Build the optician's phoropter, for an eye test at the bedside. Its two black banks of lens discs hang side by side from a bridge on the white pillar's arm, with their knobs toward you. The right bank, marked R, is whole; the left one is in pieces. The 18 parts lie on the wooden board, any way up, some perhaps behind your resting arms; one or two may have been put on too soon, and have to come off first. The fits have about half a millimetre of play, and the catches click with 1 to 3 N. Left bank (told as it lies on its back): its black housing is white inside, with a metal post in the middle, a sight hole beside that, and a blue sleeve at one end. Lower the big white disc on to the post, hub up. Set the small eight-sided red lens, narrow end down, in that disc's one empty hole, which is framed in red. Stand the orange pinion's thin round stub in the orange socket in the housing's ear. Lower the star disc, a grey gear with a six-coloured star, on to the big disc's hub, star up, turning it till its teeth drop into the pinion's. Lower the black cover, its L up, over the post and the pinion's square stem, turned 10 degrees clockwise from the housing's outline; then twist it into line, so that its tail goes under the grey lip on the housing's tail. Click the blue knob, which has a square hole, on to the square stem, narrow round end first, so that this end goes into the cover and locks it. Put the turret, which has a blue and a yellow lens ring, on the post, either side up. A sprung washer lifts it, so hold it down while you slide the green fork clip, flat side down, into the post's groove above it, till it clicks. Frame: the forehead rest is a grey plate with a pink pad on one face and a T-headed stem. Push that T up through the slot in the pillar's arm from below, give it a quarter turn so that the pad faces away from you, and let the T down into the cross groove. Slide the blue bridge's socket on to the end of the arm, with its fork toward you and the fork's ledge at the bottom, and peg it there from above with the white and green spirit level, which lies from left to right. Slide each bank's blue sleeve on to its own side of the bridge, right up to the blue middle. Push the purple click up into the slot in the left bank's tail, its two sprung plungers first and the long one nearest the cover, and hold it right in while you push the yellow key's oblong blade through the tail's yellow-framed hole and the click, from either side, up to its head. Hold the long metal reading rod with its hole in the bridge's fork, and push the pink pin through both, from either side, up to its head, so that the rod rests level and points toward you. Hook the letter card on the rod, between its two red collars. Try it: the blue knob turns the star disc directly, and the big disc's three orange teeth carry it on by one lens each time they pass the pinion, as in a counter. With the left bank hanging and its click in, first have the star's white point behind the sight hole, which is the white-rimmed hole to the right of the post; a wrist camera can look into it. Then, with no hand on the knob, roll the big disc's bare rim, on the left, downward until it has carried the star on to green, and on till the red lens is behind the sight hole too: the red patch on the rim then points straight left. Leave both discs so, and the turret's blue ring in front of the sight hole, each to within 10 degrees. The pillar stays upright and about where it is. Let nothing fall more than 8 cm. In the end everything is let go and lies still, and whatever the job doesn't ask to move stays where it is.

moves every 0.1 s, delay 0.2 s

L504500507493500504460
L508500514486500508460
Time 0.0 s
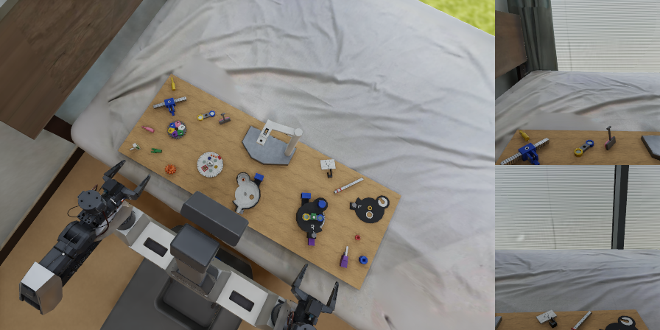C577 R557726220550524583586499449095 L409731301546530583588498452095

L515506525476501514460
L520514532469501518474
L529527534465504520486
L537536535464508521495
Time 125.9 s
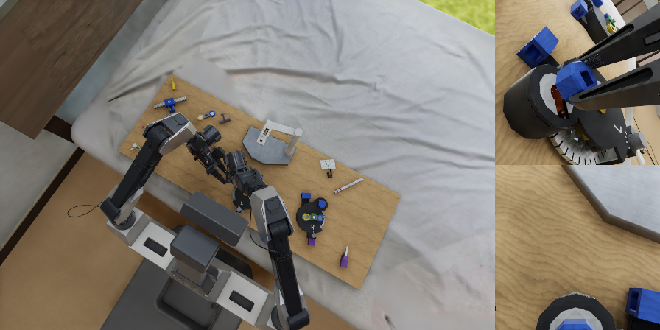C577 R496788305502597524600500494029 L480787302562549438496424436071

R501507499
R501506499
R500505500
R500505500
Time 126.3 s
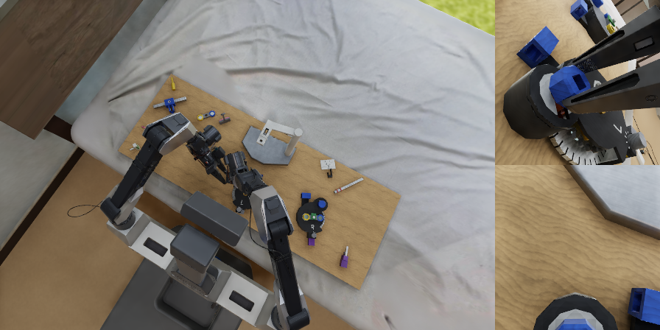C577 R496790305502597525600500494029 L480787302562549438496424436071

R500505500
R501504499
R501502500
hold
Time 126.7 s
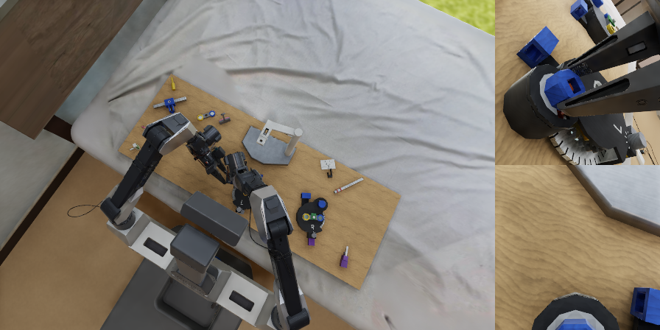C577 R496791304502597524600500494029 L480787302562549438496424436071

hold
hold
R500500500
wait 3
R500502498
R501503497499500500490
R501504496498499500490
R501505494
R502506493497500499490
R502508491496500499490
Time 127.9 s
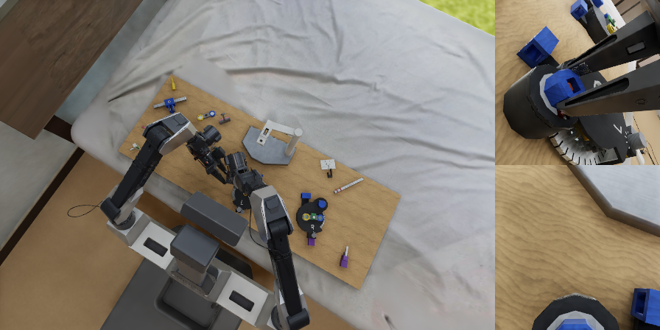C577 R496791305501597525600500494029 L480787302562549438496424436071

R502509491496499498490
R502509490496499498490
R502509490496499498490
R502509490496499499490
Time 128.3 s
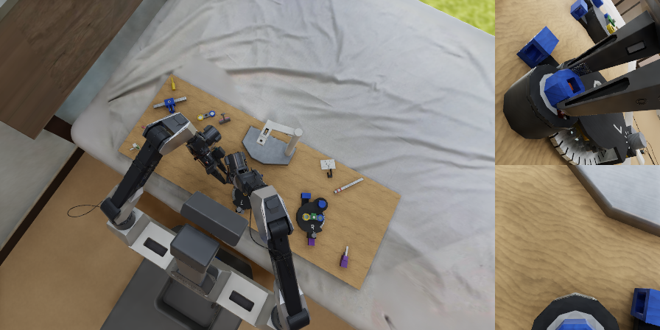C577 R496791305501597525600501494029 L480787302562549438496424436071

R501506493497499499490
R500502495498500499490
R499500497499500499490
R498497499500499500490
R497496500
R498495501501500500490
R498495501
R498495501
R498496501
R498496500
R498496500
R499497500
R500498500
hold
R500499500500500500514
R500499500500500500509
R500499500500500500507
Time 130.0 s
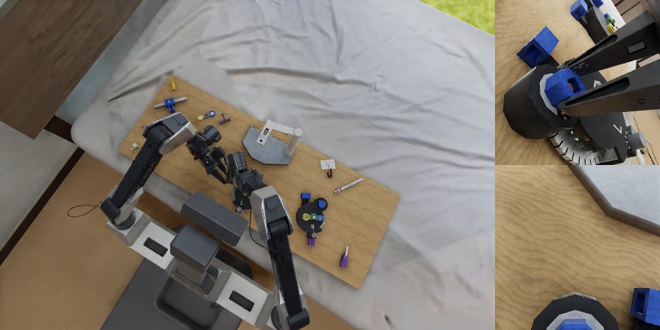C577 R496791304501597524600500494030 L480787302562549438496424436071

hold
hold
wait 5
R500493498 L494500512504499501474
R500486495 L488500524508498503474
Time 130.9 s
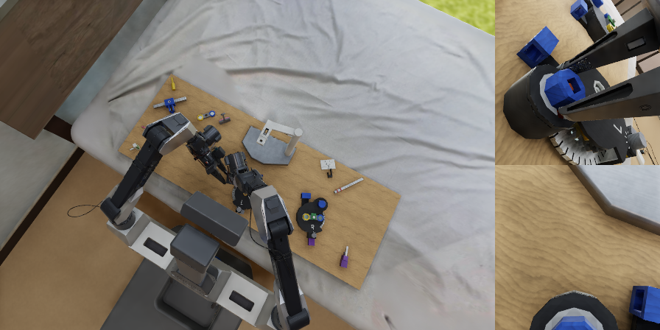C577 R496791304501597524600500494038 L480787302562549438496424436071

R505477490 L481501540513495506486
R510473485500501500500 L478499550517494506500
R523473478501503501500 L474498555518494507500
R533475473502504502500 L473498557518494508500
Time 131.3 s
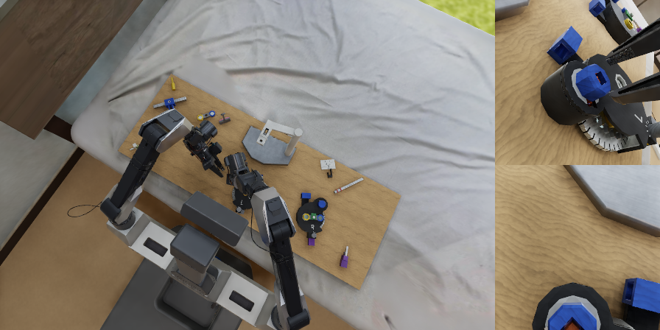C577 R497786302501597524600501494038 L475789310559559446501432427046

R543478467502504501500 L472498558518493509500
R550479465502505501500 L471499557518493509500
R550480463503506501500 L471499557518494510500
R550480463504506501500 L471499556517494511500
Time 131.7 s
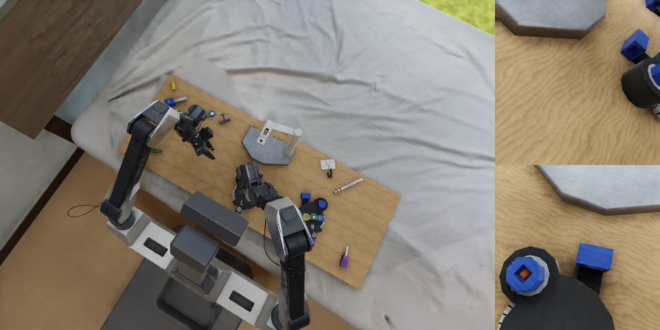C577 R508778290500597525599502490038 L464790331554577466514452413046

R550480462504505501500 L471499556516494512500
R550480462504506500500 L470501555515494512500
R550480462505506499500 L471501553514495512500
R549481463506505498500 L471503548513495513500
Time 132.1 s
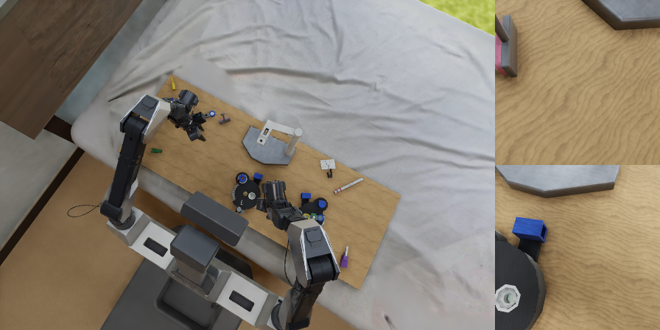C577 R526772276500596529599504484038 L454790352542590489525477406046

R550481462506506498500 L477503539510495511500
R550481462506506497500 L481503531507496508500
R549482463506506496500 L489503517504498504500
R548483464505507496500 L494503507
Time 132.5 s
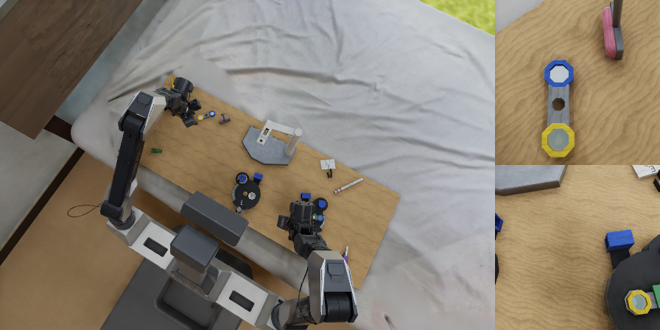C577 R544765261503594534598504481038 L444790369527596507533497406046

R540486470504506496500 L497502501
R534488475504506496500 L497501501
R519494485502504498500 L497501501
R510498493500503499500 L497500501
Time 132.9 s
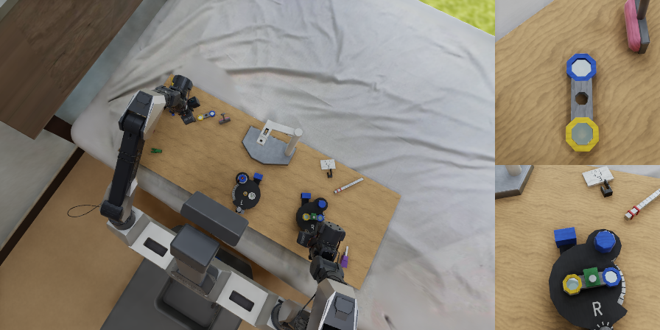C577 R559759249508591540597502477038 L443791372525596509534500406046

R502500497 L498500501
R500501498
hold
hold
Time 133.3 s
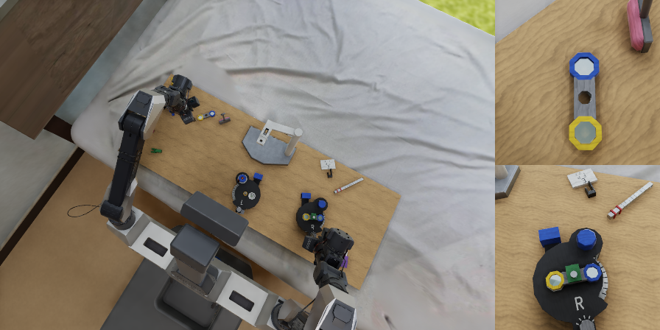C577 R563758247511591541596501474038 L442791372525596509534500406046

L507507501
L513512502
L512512501
L512512499
L509511501
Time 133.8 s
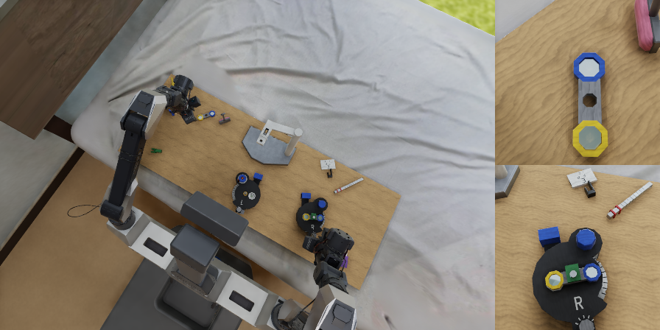C577 R563758247511591541596500474038 L444793373524597510535501406046

L509511501
L508510500
L507509500
L506508500
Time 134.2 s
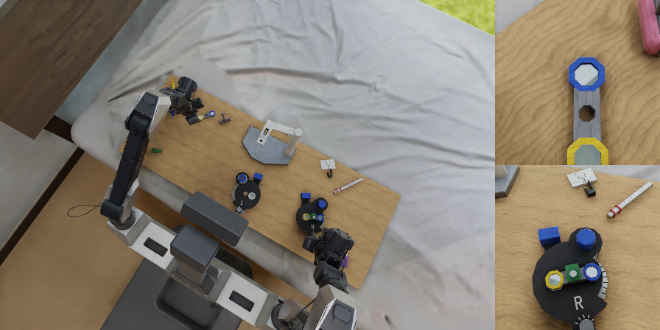C577 R563758246511591541596500474038 L446797374524597510535501406046

L505508500
L505508500
L504506500
L504503500499500500460
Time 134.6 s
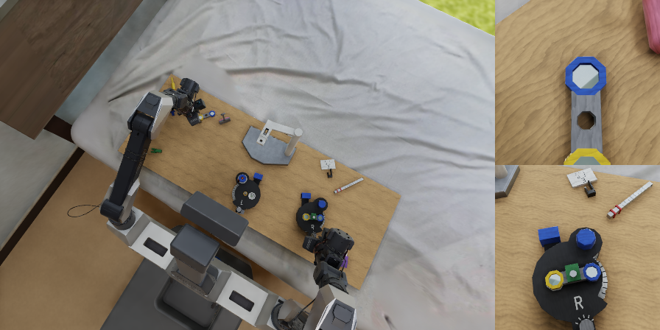C577 R563758246511591541596500474038 L447800374524597509535501406046

L503501500499500500460
L503500499500500500468
L503500499500500500475
L503500499500500500475
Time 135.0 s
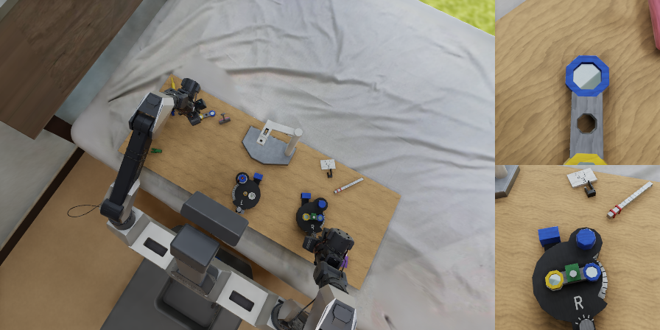C577 R563758246511591541596500474038 L447801375524597509535500406025

L503500499500500500475
L502500499
L502500499
hold
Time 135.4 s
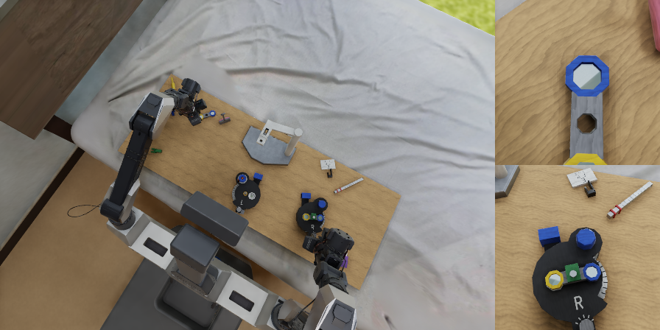C577 R563758246511591541596500474038 L448801375524597509535500406025

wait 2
R490504506498492495500 L500491500
R479508511496484490500 L499483501
R463513520495473485500 L502474496500502500490
R453516524493467481500 L505467494502503499490
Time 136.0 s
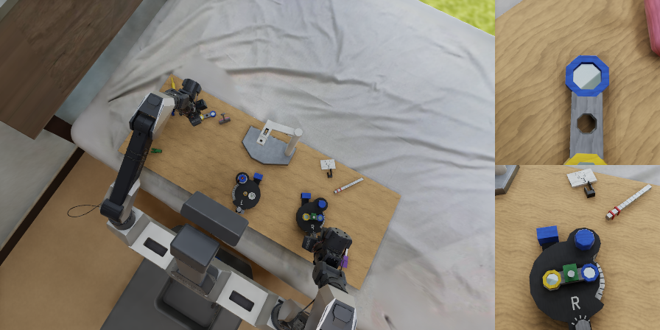C577 R562759247514591540597494478038 L448800374523597508535499406025

R444518528493463480500 L511469481501506499490
R440519529493461479500 L515473468500508499490
R440520529494462477500 L522479455500511500490
R440521528495463476500 L526483448501513500490
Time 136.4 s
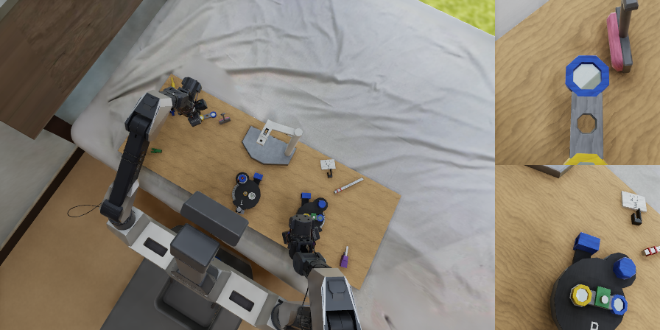C577 R547764256524589540591465521038 L450792368524597506530499405025

R440522527496464476500 L528484443500514499490
R442522526497465475500 L527485443500514499490
R445522524498468476500 L527485444501514499490
R447522522499471476500 L528485443501515498490
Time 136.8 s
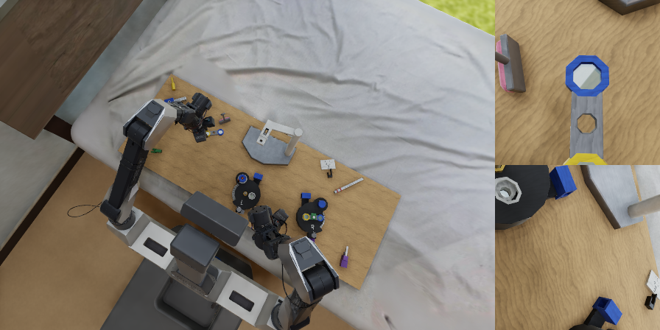C577 R527769268534580550553440561038 L459787348523597501515498401025

R456519518500477481500 L528485441500515498490
R464517513500483485500 L527486442500514499490
R481510506500491492500 L527487442501515498490
R491505502500497498500 L528488441501515498490
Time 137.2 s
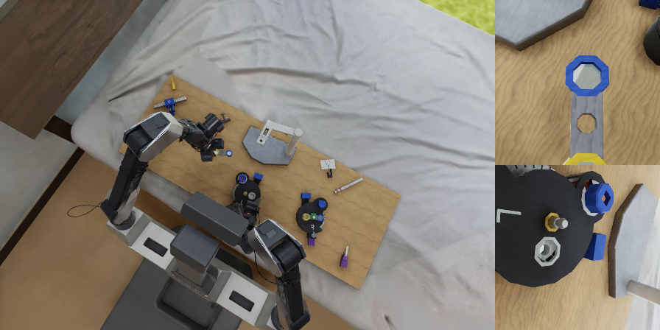C577 R510775277537570562507432573038 L468784326523597497496498400025

R498502499 L526489442501514498490
L525490443501514498490
L520492453500512499490
L517493462500510499490
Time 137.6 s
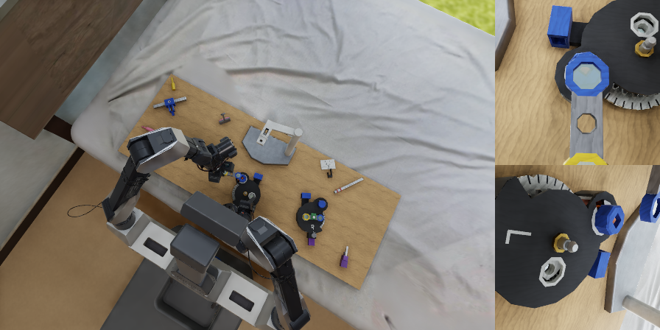C577 R507777278537568563500432573038 L478780305523597494478499402025

L509496480501505499490
L503499492
hold
hold
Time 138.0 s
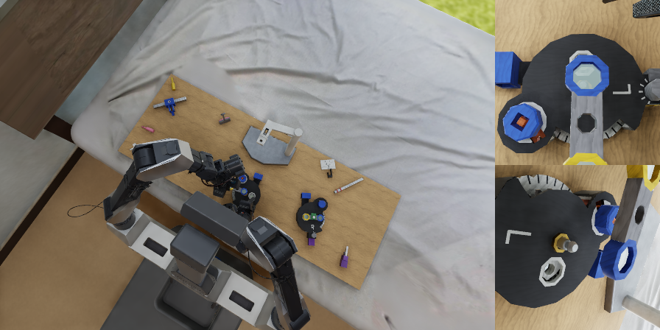C577 R507777278537568564500432573038 L484778292524597492468500405025

L499500502
L499500502
hold
L508505498
L515509496499499500490
L513509496
L510511495499499500490
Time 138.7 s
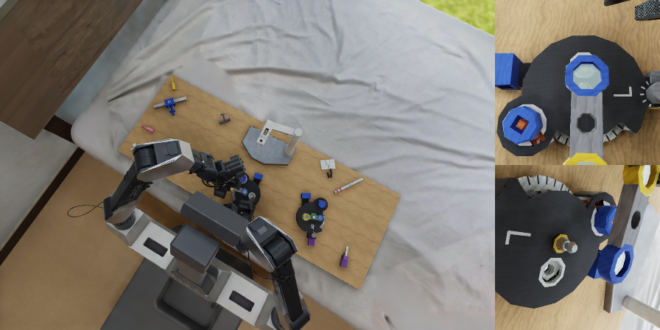C577 R507777278537568564500432573038 L485779292524597493469501405025

L509510495
L509510496
L508508497
L507507497
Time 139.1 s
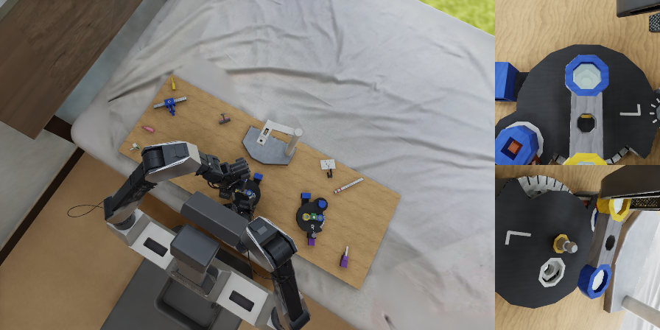C577 R507777278537568564500432573038 L488782291524597492470500404025

L504507498
L502508499
L500508501
L499506501
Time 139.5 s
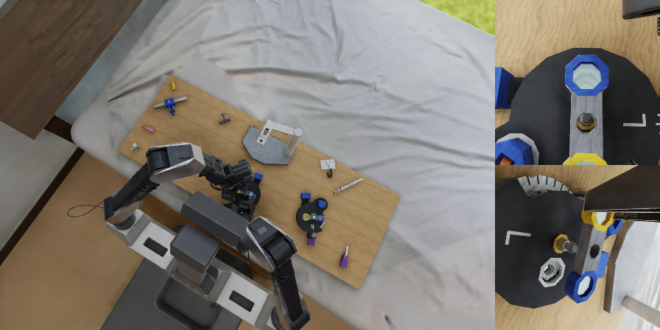C577 R507777278537568564500432573038 L491785291525597492470500404025

L499504500
L499502500
hold
hold
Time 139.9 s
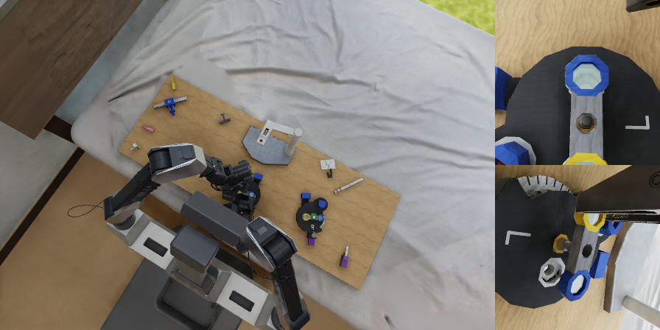C577 R507777278537568564500432573038 L491786290525597492470500405025

hold
hold
L500501500
L501501500
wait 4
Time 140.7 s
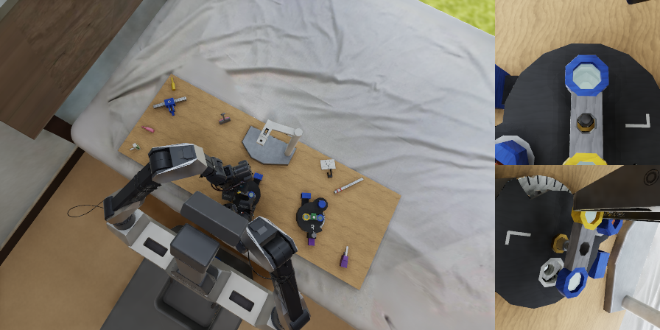C577 R507777278537568564500432573038 L491787290524597492470500405025

L502499499
L504499497
L503499497
L501500498
L501500498
hold
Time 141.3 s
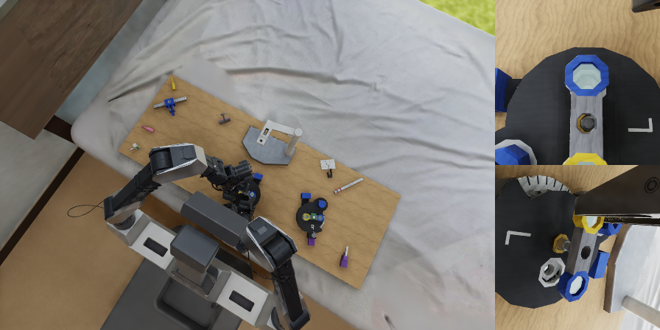C577 R507777278537568564500432573038 L491787291525597492470500405025

hold
hold
hold
hold
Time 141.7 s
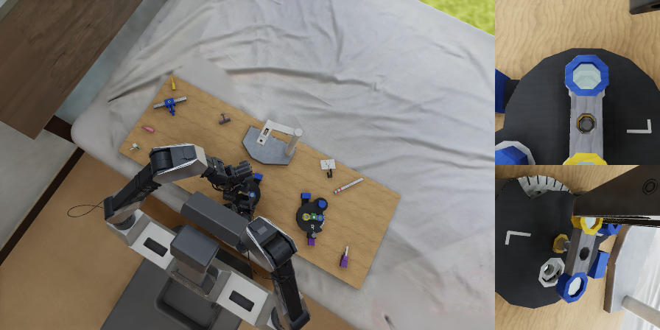C577 R507777278537568564500432573038 L492787290525597492470500405025

hold
L499499500
L498498501500500499490
L498499501
L499499501
L500498502
L500498502
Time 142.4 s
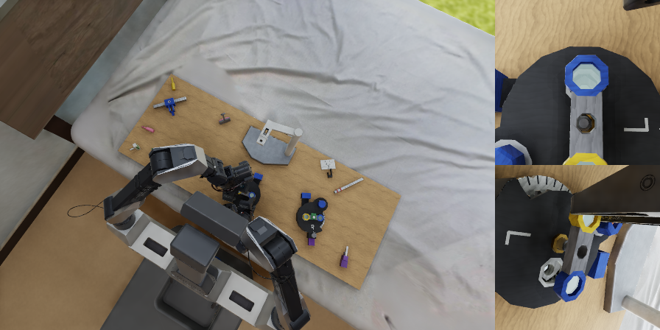C577 R507777278537568564500432573038 L491787290525597492470500405025

L500498502
hold
hold
hold
hold
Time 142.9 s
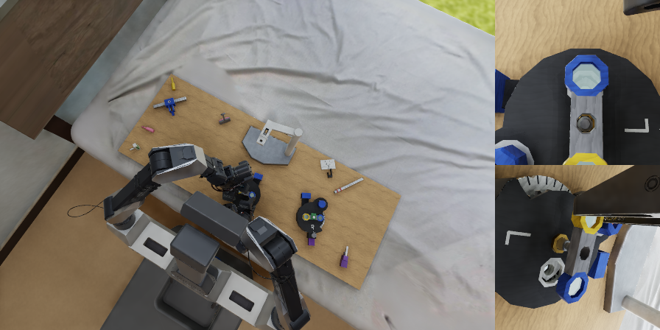C577 R507777278537568564500432573038 L491786290525596492470500405025

L499502500
L499504500
L498505501
L499505501
L498507501
L499508500
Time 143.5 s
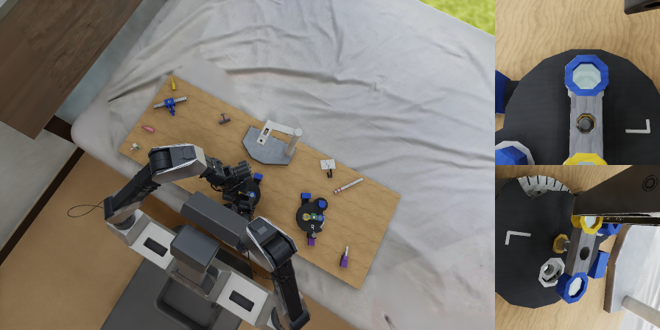C577 R507777278537568564500432573038 L491787290526596492470501405025

L498510500
L498511500
L499510500
L498509500
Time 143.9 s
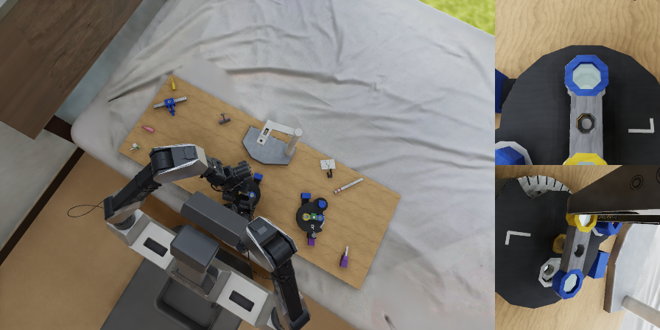C577 R507777278537568564500432573038 L491789290526596492470501405025

L499508500
L499506500
L499504500
L499503500
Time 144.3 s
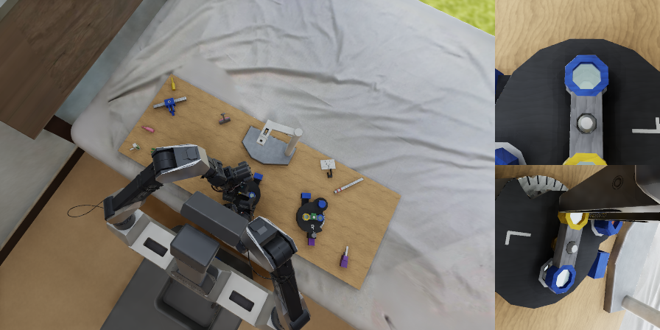C577 R507777278537568564500432573038 L491791290526596492470500405025

L499503501
L499503500
L499502500
hold
hold
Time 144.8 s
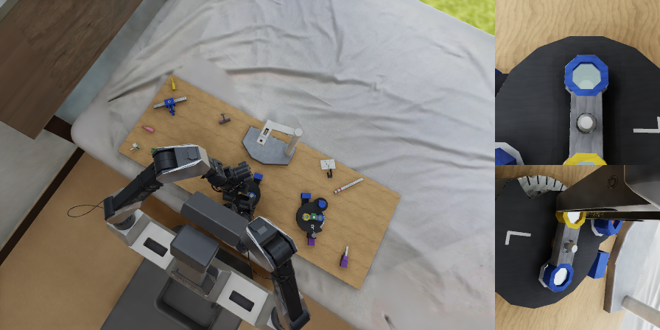C577 R507777278537568564500432573038 L491791290526596492470500405025

L499501500500500501514
L500501500500500501508
L499501500500500500506
hold
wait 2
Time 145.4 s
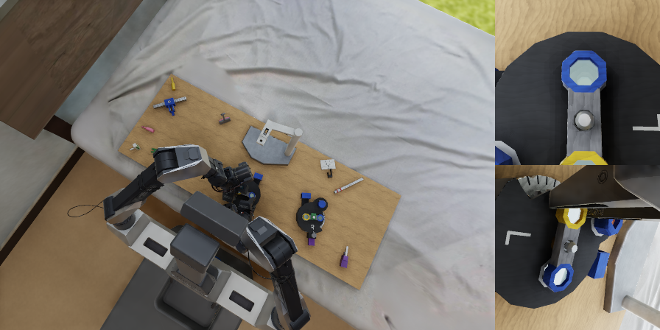C577 R507777278537568564500432573038 L491792290525596492470500405033

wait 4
L499491501500499500500
L497483502
L490478507500490502500
L483478511499482504500
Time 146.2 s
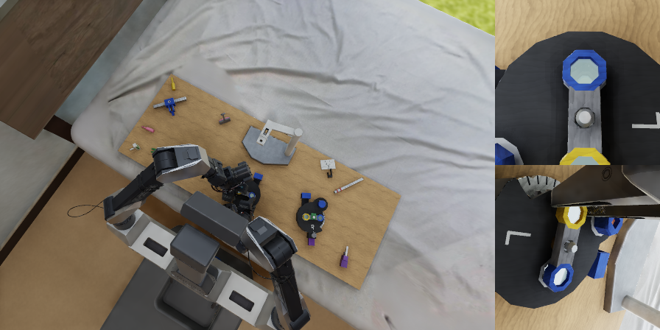C577 R507777278537568564500432573038 L490791290525596492470500405033

L472486517499470507500
L466493522499459509500
L460500525499453510500
L458503526499450510500
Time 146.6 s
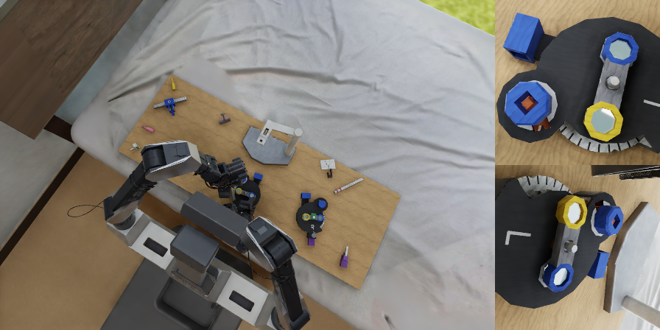C577 R507777278537568564500432573038 L484785294521598496496497400033

L456505527501449510500
L456505527503449510500
L455505526504449510500
L455505526505448509500
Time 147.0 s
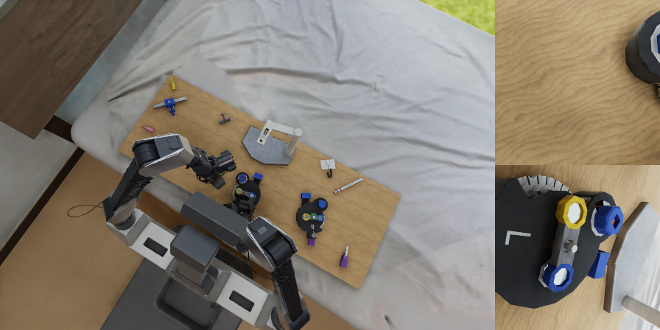C577 R507777278537568564500432573038 L466786305504600506571502430033

L455506526507448509500
L454506526508449509500
L454507526510450509500
L454507526512449509500
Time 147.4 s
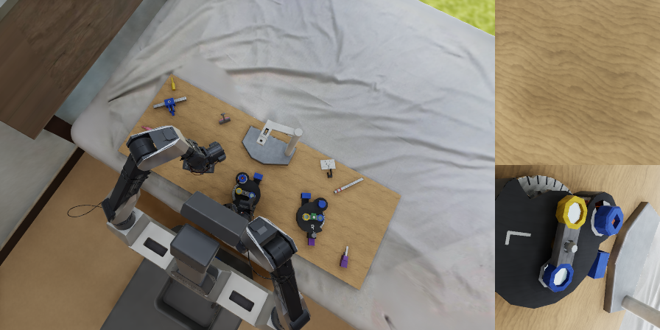C577 R507777278537568564500432573038 L449788315485598510599515499033

L454508525513449509500
L453508525515450509500
L455508525516452509500
L456508524516454509500
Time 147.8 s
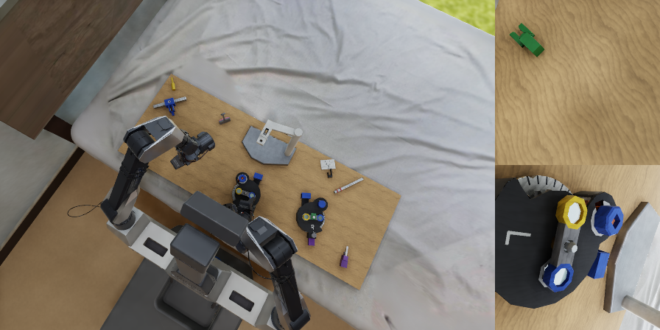C577 R507777278537568564500432573038 L434790323469595511577518561033

L463507520514463507500
L470506516511472506500
L483504509505485504500
L493503504501495502500
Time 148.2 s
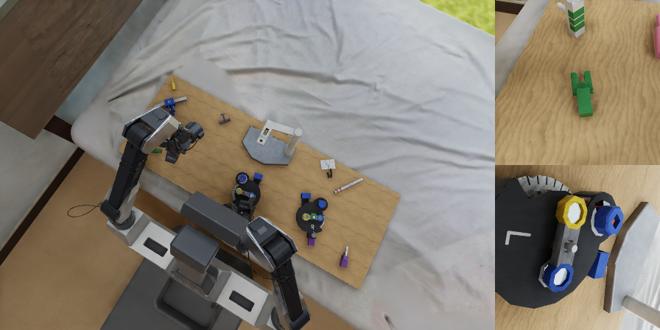C577 R507777278537568564500432573038 L418792332454588507523504597033

L498502500
L500501500
hold
L492505501500501500500
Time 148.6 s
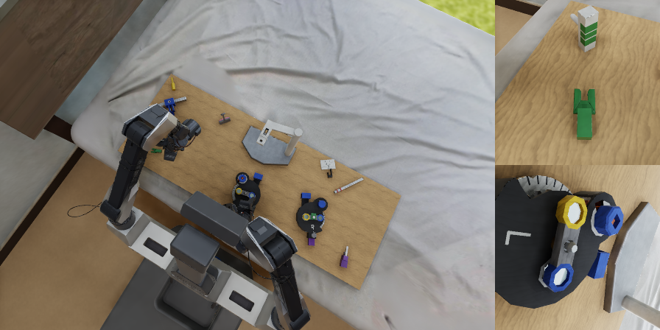C577 R507777278537568564500432573038 L413792334450587505510500600033

L486509501500502500500
L486507499
L488508499
L490509500499501501500
L489509499
